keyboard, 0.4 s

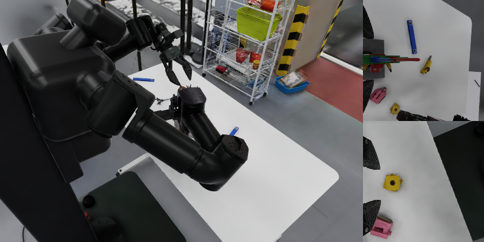R 10 849 744, -4 100 2, -29 -3 96, 46. L 25 692 984, 49 71 -51, -72 0 -69, 60. Camera 924, 1 69 73, 100 -1 0

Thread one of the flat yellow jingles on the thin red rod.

R> a1 f1 s2 k1 q1 l2 x1 L> z33
